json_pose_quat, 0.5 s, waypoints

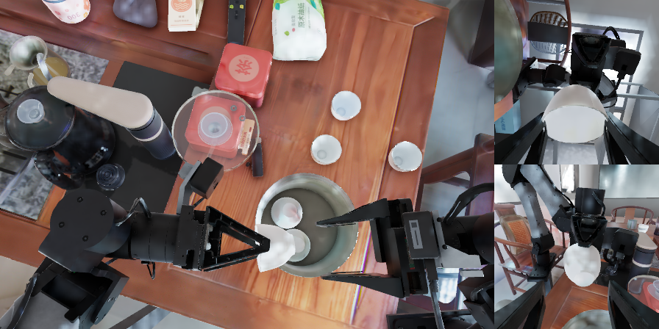R 162 -62 234, -1 100 -1, 100 1 0, 57. L 171 25 217, -15 -99 -4, 10 -6 99, 54. Camera 173 38 630, 24 -2 -97, -6 -100 1
{"right": {"position": [0.162, -0.062, 0.234], "rotation": [0.501, -0.500, -0.504, -0.495], "gripper": 0.057}, "left": {"position": [0.171, 0.025, 0.217], "rotation": [0.686, 0.722, -0.013, -0.089], "gripper": 0.054}}

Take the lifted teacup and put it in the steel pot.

{"left": {"position": [0.169, 0.025, 0.232], "rotation": [0.704, 0.706, -0.052, -0.061], "gripper": 0.047}}
